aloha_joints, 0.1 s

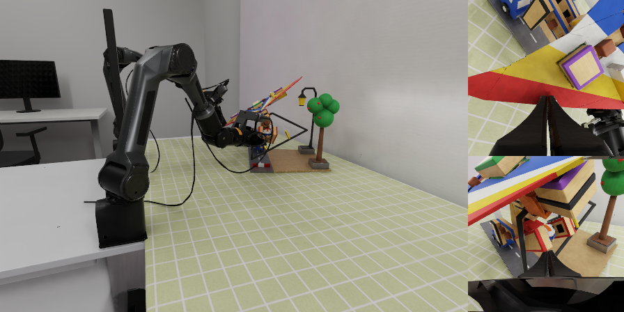R joints 34 112 -50 7 -49 0, 444 -26 117, 86 48 -18, 47 -88 -6, 0. L joints -26 84 -55 4 22 -65, 355 115 157, 61 -28 -74, 34 -75 56, 0. Camera 32 -842 319, 35 89 -28, 93 -36 1
[-0.449, 1.459, -0.963, 0.063, 0.386, -1.127, 0.00, 0.595, 1.957, -0.879, 0.124, -0.851, -0.004, 0.00]

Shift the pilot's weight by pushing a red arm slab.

[-0.456, 1.470, -0.957, 0.077, 0.372, -1.142, 0.00, 0.594, 1.957, -0.880, 0.122, -0.849, -0.003, 0.00]
